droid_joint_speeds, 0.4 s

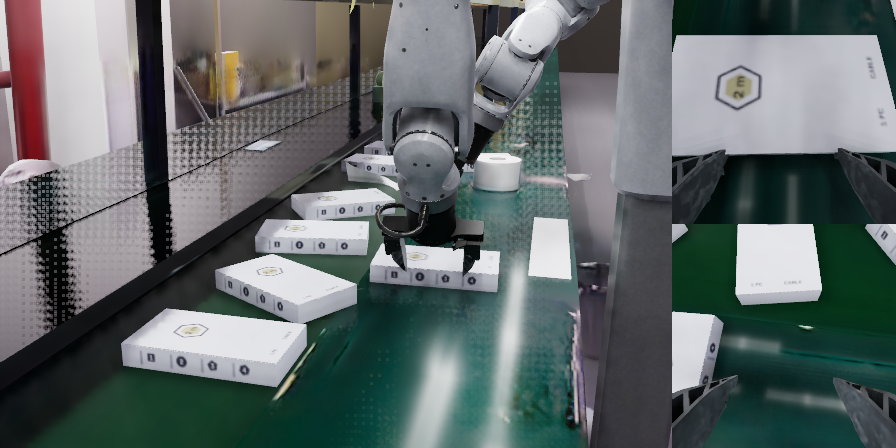R joints -34 -34 -9 -125 109 8 -64, 333 -124 87, 45 6 -89, 12 -99 0, 72. L joints 171 69 -105 -103 -75 -12 -2, 296 83 26, 2 -49 -87, -100 -4 0, 83. Camera 154 1113 397, 26 -92 -28, -96 -27 0

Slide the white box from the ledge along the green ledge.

[-0.04, 0.19, -0.07, -0.11, -0.15, -0.04, 0.10, 0.12, -0.02, 0.14, 0.04, 0.00, -0.12, -0.06, 0.03, 0.00]
